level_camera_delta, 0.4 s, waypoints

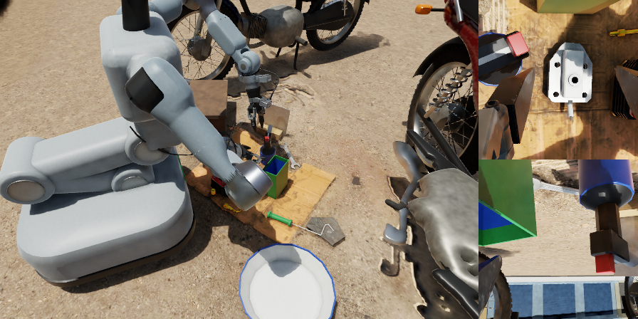R 84 913 951, 61 56 55, -68 2 73, 98. L 90 842 1047, 16 91 -39, -57 -23 -79, 57. Camera 1109, 0 71 71, 100 0 0

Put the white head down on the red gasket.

R513508361488475498501 L460626449526509490501
